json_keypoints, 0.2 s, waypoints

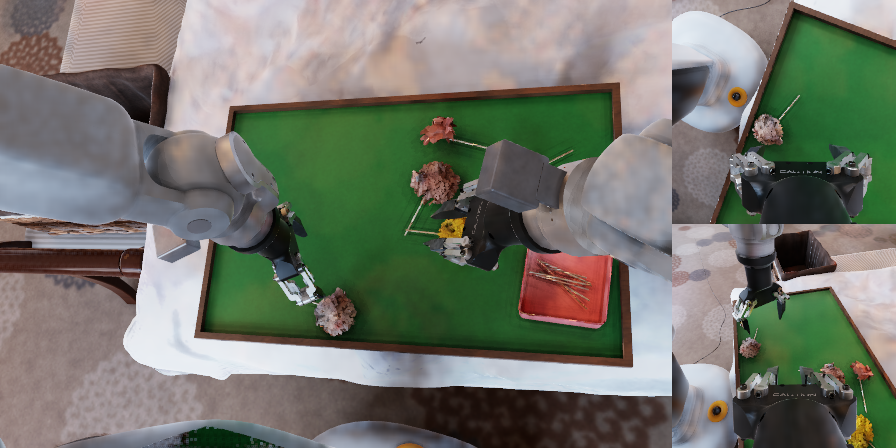R 354 -62 261, 4 64 -77, 100 -7 0, 32. L 308 112 151, -1 -8 -100, 85 53 -5, 94. Camera 177 -186 914, 23 34 -91, 23 -93 -28
{"right": {"points": [348.3, -139.1, 352.8, 327.5, -60.1, 261.0, 379.8, -64.0, 260.8]}, "left": {"points": [309.4, 121.2, 270.2, 356.1, 142.1, 147.6, 259.8, 81.6, 153.5]}}

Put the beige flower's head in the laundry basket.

{"right": {"points": [348.2, -139.3, 352.6, 327.2, -60.3, 260.8, 379.8, -64.2, 260.6]}, "left": {"points": [282.8, 103.7, 280.2, 335.3, 114.5, 158.7, 228.5, 75.3, 162.4]}}
